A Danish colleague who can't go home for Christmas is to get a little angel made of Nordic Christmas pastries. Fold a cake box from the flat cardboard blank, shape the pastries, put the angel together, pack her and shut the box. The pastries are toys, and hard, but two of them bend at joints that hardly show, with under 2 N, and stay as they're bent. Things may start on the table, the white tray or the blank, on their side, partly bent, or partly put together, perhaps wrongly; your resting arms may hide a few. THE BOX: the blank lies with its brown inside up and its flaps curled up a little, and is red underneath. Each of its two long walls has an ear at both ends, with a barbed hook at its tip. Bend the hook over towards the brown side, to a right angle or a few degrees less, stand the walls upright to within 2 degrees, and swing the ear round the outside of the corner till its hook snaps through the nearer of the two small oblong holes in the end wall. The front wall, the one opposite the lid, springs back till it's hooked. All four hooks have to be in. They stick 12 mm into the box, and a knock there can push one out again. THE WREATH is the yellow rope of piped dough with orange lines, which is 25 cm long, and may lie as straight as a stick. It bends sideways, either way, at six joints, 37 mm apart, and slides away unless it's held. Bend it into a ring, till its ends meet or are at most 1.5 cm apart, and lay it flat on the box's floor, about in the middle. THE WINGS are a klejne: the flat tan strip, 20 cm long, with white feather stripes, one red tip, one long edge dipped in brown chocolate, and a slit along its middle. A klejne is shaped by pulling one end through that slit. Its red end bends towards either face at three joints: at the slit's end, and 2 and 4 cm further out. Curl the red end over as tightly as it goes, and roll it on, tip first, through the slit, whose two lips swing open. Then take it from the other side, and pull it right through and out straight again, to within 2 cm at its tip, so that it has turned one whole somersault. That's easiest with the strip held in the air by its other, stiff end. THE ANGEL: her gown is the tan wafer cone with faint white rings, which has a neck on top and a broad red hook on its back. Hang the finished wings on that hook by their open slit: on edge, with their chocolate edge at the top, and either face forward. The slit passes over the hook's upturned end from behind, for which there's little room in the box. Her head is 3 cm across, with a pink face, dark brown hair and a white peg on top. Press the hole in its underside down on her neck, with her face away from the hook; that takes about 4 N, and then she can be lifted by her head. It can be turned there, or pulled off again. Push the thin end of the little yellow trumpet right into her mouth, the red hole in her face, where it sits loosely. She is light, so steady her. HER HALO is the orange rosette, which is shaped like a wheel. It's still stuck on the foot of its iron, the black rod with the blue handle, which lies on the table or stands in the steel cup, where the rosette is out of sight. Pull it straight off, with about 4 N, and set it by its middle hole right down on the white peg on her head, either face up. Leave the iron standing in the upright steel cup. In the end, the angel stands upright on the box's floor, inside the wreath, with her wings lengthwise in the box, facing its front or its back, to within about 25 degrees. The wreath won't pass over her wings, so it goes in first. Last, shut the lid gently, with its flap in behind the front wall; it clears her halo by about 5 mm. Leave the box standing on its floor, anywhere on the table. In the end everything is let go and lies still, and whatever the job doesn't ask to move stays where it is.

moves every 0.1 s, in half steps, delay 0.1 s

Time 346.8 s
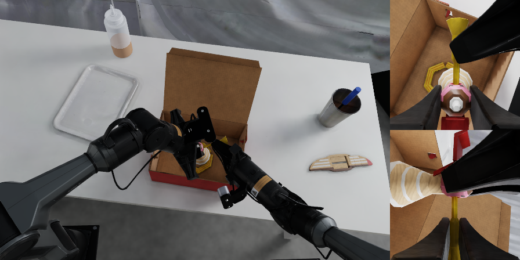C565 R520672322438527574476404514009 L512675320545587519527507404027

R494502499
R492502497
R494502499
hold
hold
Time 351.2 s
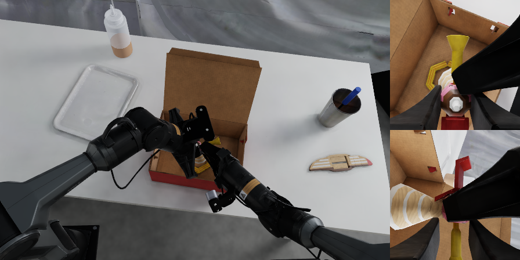C565 R514674320437526573475404513028 L511676321545587519527507404027

R510498505 L504500496
R510498505 L504500496
R513498507 L504500496
R513498507 L504500498
R510498505 L502498498
R527494490
R546488476
R561484464
R567484462498506500500
R568492474490512503500
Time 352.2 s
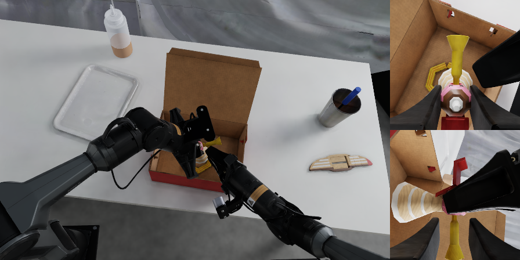C565 R518672315436525573476404512028 L512675321545587520527507404027

R569500484483518508500
R568512500473526514505
R569518508466532519505
R567520512464536523505
R567522512464536523500
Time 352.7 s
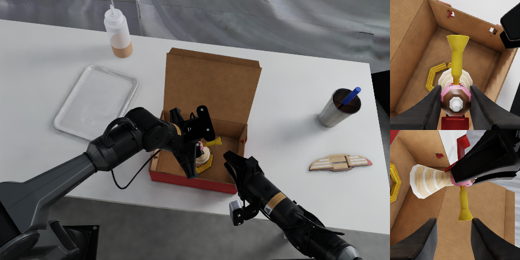C565 R529672313443532576486406530033 L512675321545587520527507404027

R567522512466538525500
R569522514466540525500
R567522512466540525505
R567520512466540525505
R565518512468542527500
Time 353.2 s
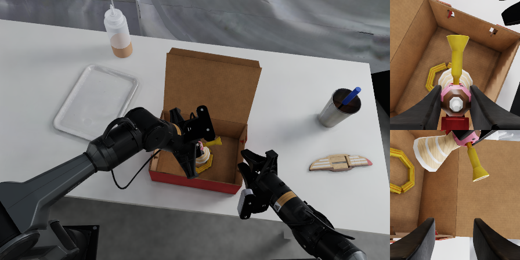C565 R539676315454542579506413549037 L512675321545587520527507404027

R563514512470542527500
R561512513472542527500
R563512512472544529500
R561512513474544528506
R561510511474544528506
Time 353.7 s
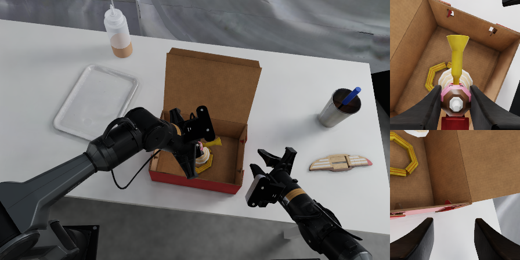C565 R548680317467552579532428561040 L512675321545587519527507404028

R559510511476544526506
R559512511476544526500
R559514509476546526500
R559516507474546526500
R557520507474546526500
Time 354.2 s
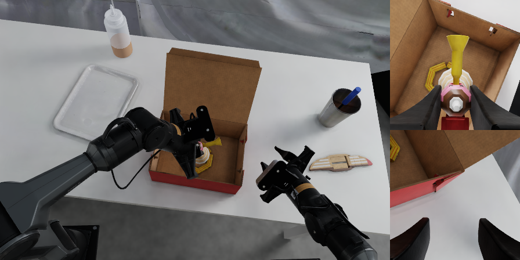C565 R558682319479560577558444559047 L512675321545587519527507404028

R557520505474546526500
R555520505476548526506
R554520503476548524506
R554520503476548524505
R554520503476548522500
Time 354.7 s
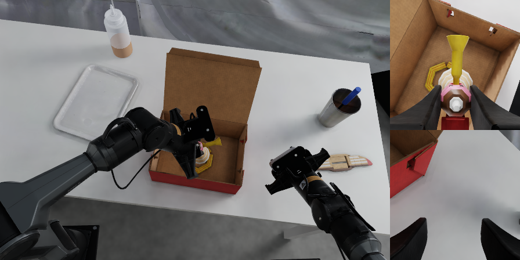C565 R567685321489569571581465546052 L512675321545587519527507404028

R556520503478548522500
R556520503478548520500
R554520501480548520500
R554520499480548522500
R554518499480548522506
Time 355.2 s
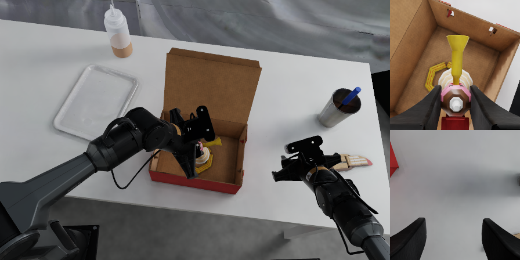C565 R576688323500578562596482523054 L512675321545587519527507404028

R554518499480548520506
R548516498482546520505 L522488482500506498490
R544516496484542520500 L543476464500510498490
R540514494485536515500 L556470453502512498490
R538514495487536515500 L564476452500512500490
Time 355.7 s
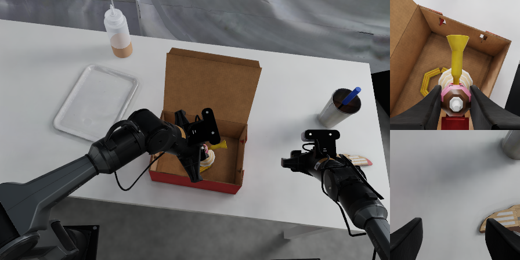C565 R585691324506585552600494498061 L516672317548586518524507403028

R536514495487538515500 L566486454498512502490
R536514495487536515500 L567492458498512504490
R538514495487536515505 L569498462498510504490
R538512495487536513505 L573504467498508504490
R536512495487536515500 L574508471498508504490
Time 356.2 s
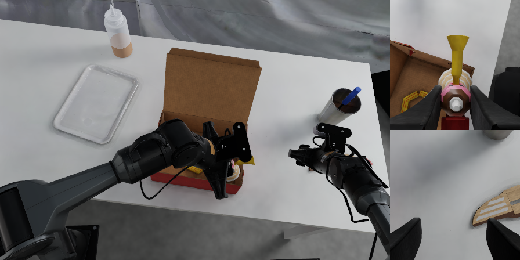C565 R590693325510589544597501477064 L531668307550586512516505401028

R536512493487536515500 L576516477499504506490
R536514493489536515500 L579522481499502506490
R534514493489536515500 L577526483499500508490
R534512493489538515500 L574538491497498508490
R536512493487538515500 L572546500497494510490
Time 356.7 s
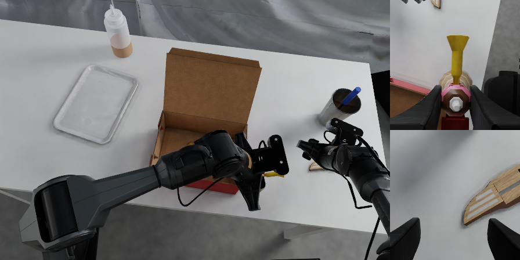C565 R596695326511593536590506457065 L548670301548587509513503401028

R534512493489538513500 L567550504497492510490
R533512491489538513506 L553564513497490512490
R533512491489538513506 L540572521497488514490
R531510491489534513500 L530572525497486514490
R525508490491526511500 L520554522499490512490
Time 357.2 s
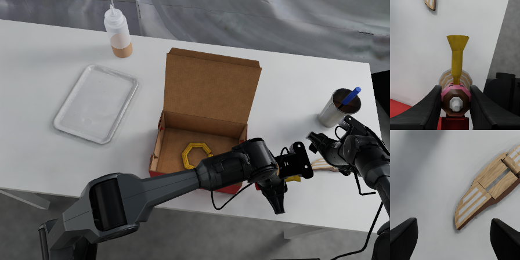C565 R603697327512596527577508436070 L561683303540591508519500402028

R521508488493524509500 L510544521501492510490
R519508488493522509500 L504538520501492508490
R517506488495522508500 L502536520501492508490
R517506488495518507500 L500534520501494508490
R513504489495516507500 L500530518501494508490
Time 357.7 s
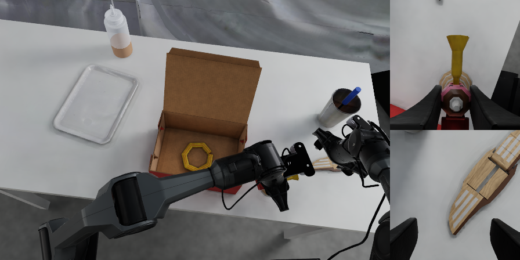C565 R606698327512597523570508429070 L562690305536593508524499403028

R513504489495514507500 L499524516503496506490
R513504489495514507500 L497522516503496506490
R511504489497514506500 L497522516503496506490
R511504489497514506500 L498522518503496506490
R509504489497512506500 L497520516502496504490
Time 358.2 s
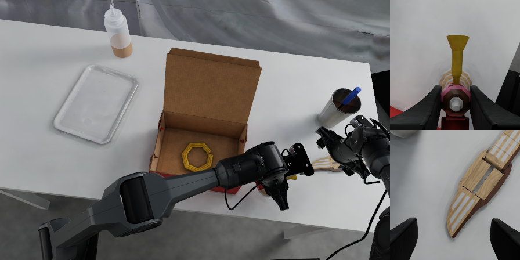C565 R607699327512597521565508425070 L563694306533594508527499404028

R509504489496510504500 L495514514
R505504488496508504500 L495508514
R505502488496508504500 L495508514
R505502488496506504500 L495508512
R505502488496506504500 L495508512
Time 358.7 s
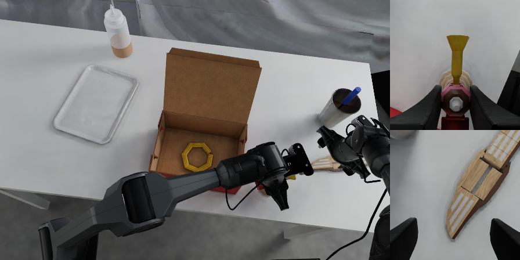C565 R608699327512597520563508423070 L563695306532594508527499404028

R505502488498504504500 L495508512
R505502488498504504500 L495506514
R505502490498506504500 L497506514
R505502490498506504500 L497506512
R505502490498506504500 L497506512
R505502490498504504500 L497506510
R505502490498504504500 L497506510
R505502490498506504500 L497504512
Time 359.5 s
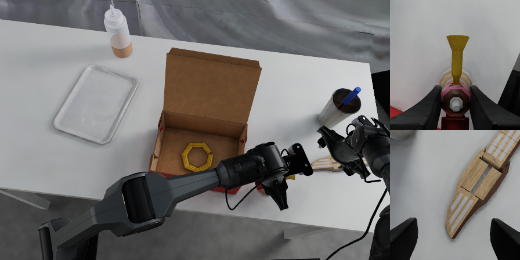C565 R608699327512597520563508423070 L562696306531595509527500404028

R505502490498504504500 L499504512
R505502490498504504500 L499502512
R505502490498504502500 L499502512
R503502490 L499504512
R503502490498504504500 L499502512
R519506490495520507500 L499520512
R532510493491534511500 L499536512
R543514492487548513500 L499534512
R547514490485552515500 L501520512
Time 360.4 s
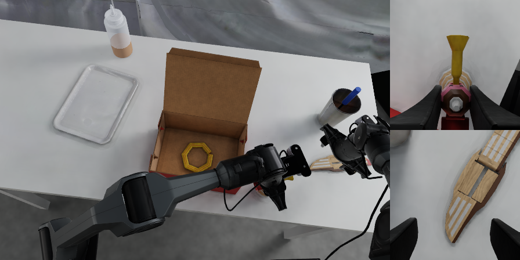C565 R610700328512598517556508417070 L562699306531595509528500404028

R543514490487550513500 L501508512
R537512489489546513500 L501504512
R529510489491538511500 L501504510
R519506486493526509500 L501504510
R515506487493522509500 L501504510
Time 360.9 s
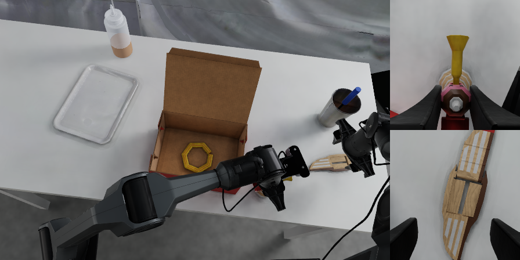C565 R618702329510599508531505405070 L562700306531595509528500404028

R517506486493522509500 L501504510
R519506488493526509500 L501504512
R519506488495526508500 L501504510
R519504488495526508500 L499504508
R513504487495520507500 L499502506
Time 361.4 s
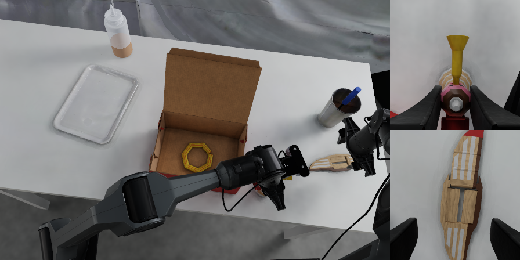C565 R621703330509600504519503402070 L562700307531595509528500404028

R507502485497514506500 L501502506
R503500484497508506500 L498502504
R503500486497506506500 L498502504
R503500486497506506500 L499502506
R503500486498506504500 L498502504
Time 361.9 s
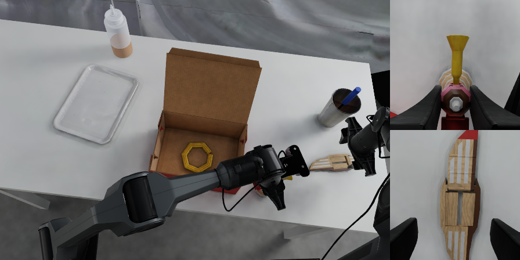C565 R622703330508600503514502401070 L562700307531595509528500404028

R503500486498506504500 L498502504
R503500486498506504500 L498502504
R501500486498504504500 L498502504
R503500486498504504500 L498502504
R503500486498504504500 L498502504
R503500486498504504500 L498500504
R503500486498506504500
R501500486496506504500
R501500486498504504500
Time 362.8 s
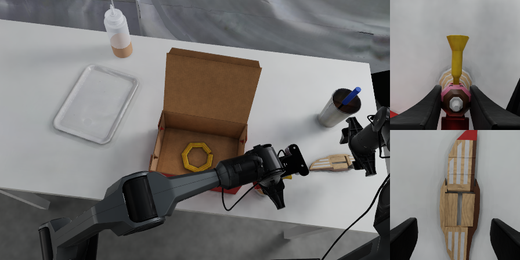C565 R623703330508600503513502401070 L562701308531595510528501404028

R499500488
R499500488
R499500488
R499500488
R499500490
R499500490
R499498492
R499498492
R499498492
R499498492
R501498494
R501496494
R499496494
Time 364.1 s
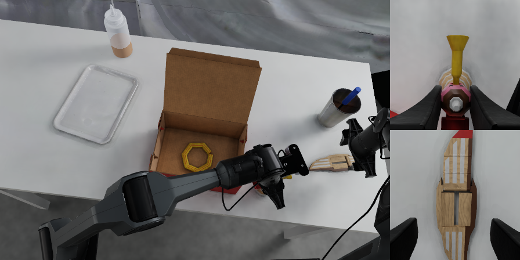C565 R623704329507600502511501401070 L562701308531595510528501404028

R500496496
R500496496
R500496496
R500496496
R500496496
R500496496 L500504500
R500496496 L500508500
R500496496 L500510500
L502512500
L502510500
L502508500
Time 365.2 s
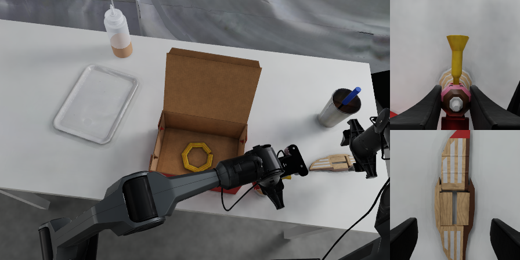C565 R623704328506600502511501401070 L562701308531595510528501404028

L502506500
L502506500
L502504500
L502504500
L502504500
L502504500
hold
L502504500
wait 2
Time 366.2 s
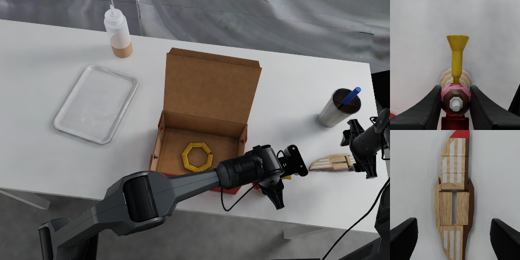C565 R623704328506600502511501401070 L562702308531594510528501404028

hold
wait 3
R500520500
R500536500
R500538502
R505542506
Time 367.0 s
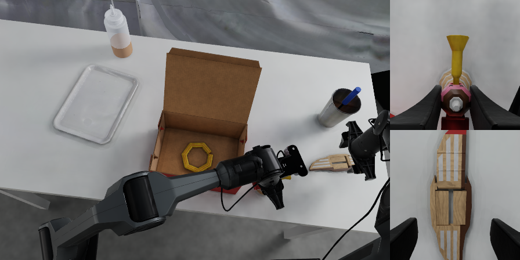C565 R622705327506600501511501401070 L562702308531595510528501404028

R505540508
R505540506
R505532506
R506528503
R506526503
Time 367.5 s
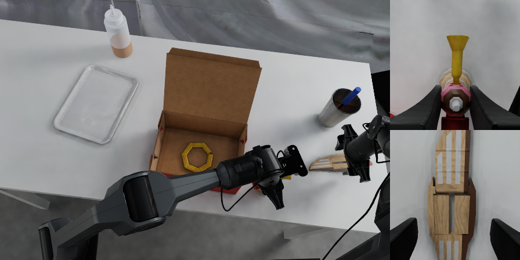C565 R622711327505600502512501401070 L562702308531595510528501404028

R506530503
R506530503
R506528503
R506522503
R506516503
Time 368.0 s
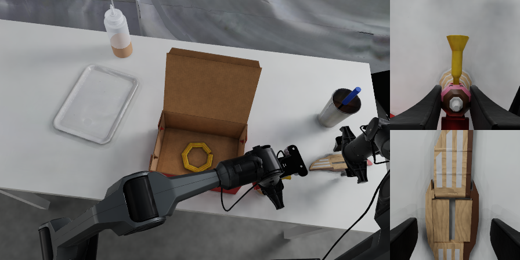C565 R622714327505600502512501401070 L562702308531595510528501404028

R506514501
R506512501
R504512502
R504512502
R504512502
R504512504
R504512504
R504510502
R502508502
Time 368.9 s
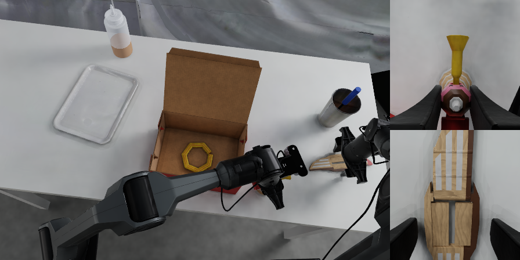C565 R622715327505600502512501401070 L562702308531595510528501404028

R502506502
R502506502
R502506502
R502506502
R502506502
R502506502
R502504502
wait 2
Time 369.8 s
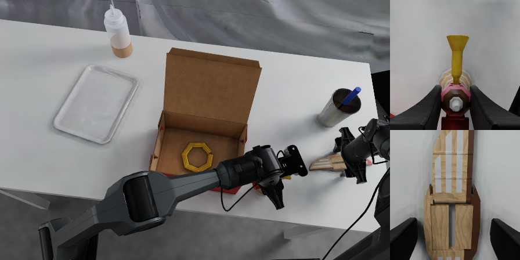C565 R623716327506600501511501401070 L562702308531595510528501404028

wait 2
R500500502500500500492 L500500500500500502520
R500500502500502500492 L500500500500500502520
R500500502500502500485 L500498500500500500517
R500498502500500500485
R500498502500500500485
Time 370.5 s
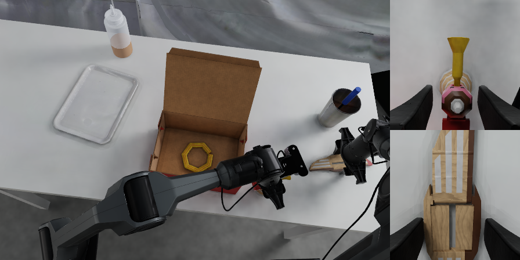C565 R623716327506600501511500401054 L562702308531594510528501404046

R500498502500500500485
R500498502500500500485
R500498502500500500492
R500498502500500500492
R500498502500500500492
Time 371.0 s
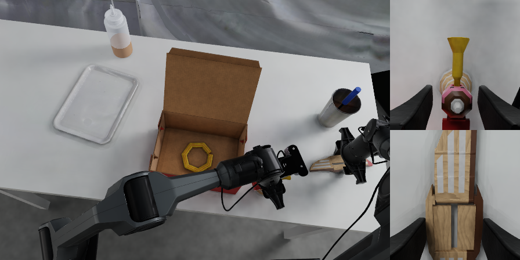C565 R623716327506600501511501401053 L562702308531594510528501404046

hold
hold
hold
L490476495
L479450492
L469438493504506502500
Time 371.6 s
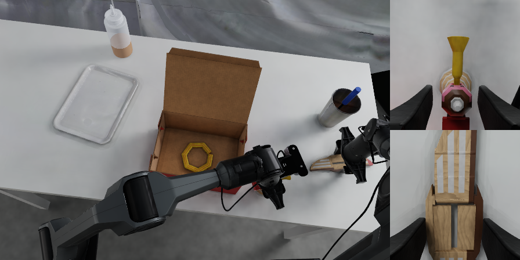C565 R623716328506600501511501401053 L562701308531595510528501404046

L464434497510510499500
R500468500 L458450504520518498500
R500440498 L457466508524524500500
R498430498 L467476509524522498500
R498434498 L469476511528526496500
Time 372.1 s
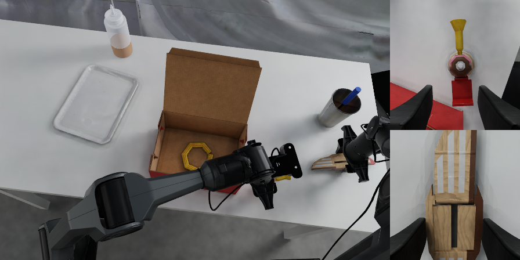C565 R624711328506600501510500401053 L553690307532593516517511402046

R496446498 L465472511532528493500
R496464496 L461468511536532493495
R496478496 L461466511537534491495
R496486498 L463466511537536491500
R494488499 L463468509537536493500
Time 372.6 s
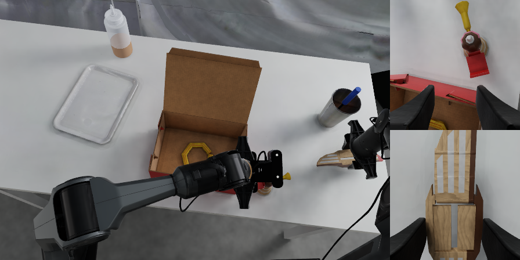C565 R624705328506600501509500400053 L544685309538588527499529404042

R494488501 L463468511537536493500
R496488500 L461468511537534493500
R468478499505498506490 L467472511534530493495
R440466499507498509490 L469474513530526493500
R417458497509498511490 L473476514528522494500
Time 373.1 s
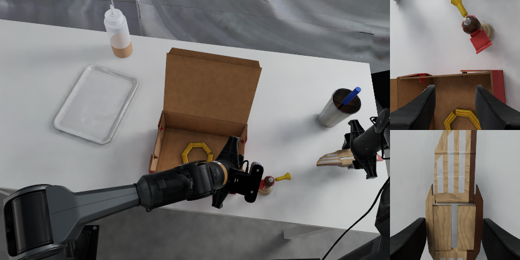C565 R622704328506600502510501400053 L536680309549580536477551417039

R407460496509498513490 L473478512528520494500
R405462494509500515490 L473478512528520494500
R407462492507500515490 L473478512528520494500
R407462492507502515490 L473478512528520496500
R407462492507502515490 L473480510528520496500
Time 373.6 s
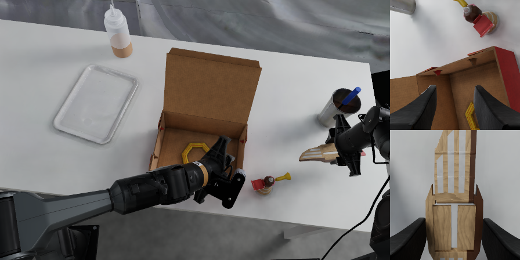C565 R606696329498600508511509401053 L529676311556572541467565432038

R407464492507502515490 L471480511528520496500
R405466492509502515490 L471480511528520494500
R405466492509500515490 L471480511528518494500
R405466492509500515490 L473478510528518496500
R407466494509502515490 L473478508528518496494
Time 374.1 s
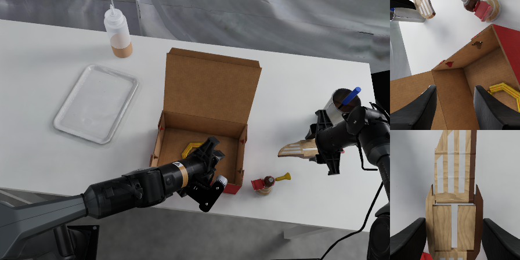C565 R588689328490598515510516402053 L522673312563563545460576450038

R407466494507502515490 L471480509528518496494
R407468492507502515490 L471482509528516496500
R435478492505502512490 L481486508520510496500
R437478492505502512490 L480486506520510494500
R429476494507500513490 L476484506524512496500
